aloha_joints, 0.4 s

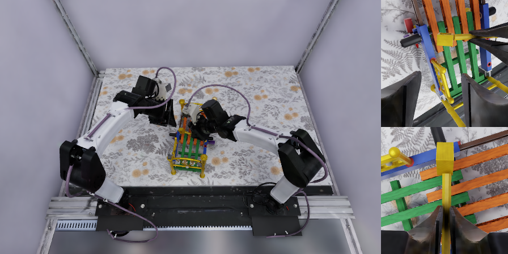R joints 42 94 61 -11 -19 -13, 279 14 109, 28 70 -66, 91 -42 -5, 9. L joints -23 88 76 -48 23 -13, 295 110 177, 28 -54 -79, -34 -83 44, 46. Camera -180 10 949, 51 2 -86, 0 -100 -2
[-0.395, 1.532, 1.328, -0.840, 0.403, -0.232, 0.54, 0.734, 1.643, 1.061, -0.198, -0.327, -0.232, 0.10]

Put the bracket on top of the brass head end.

[-0.395, 1.534, 1.330, -0.848, 0.401, -0.232, 0.54, 0.737, 1.648, 1.098, -0.143, -0.361, -0.238, 0.00]
